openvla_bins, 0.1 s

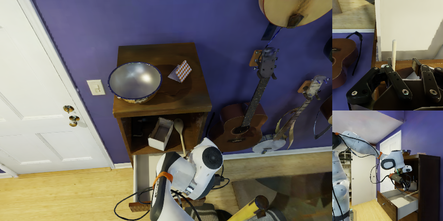R 99 232 965, -13 24 96, -99 5 -15, 45. Camera 1204, 0 -61 -79

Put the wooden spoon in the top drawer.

128 125 130 129 129 127 131
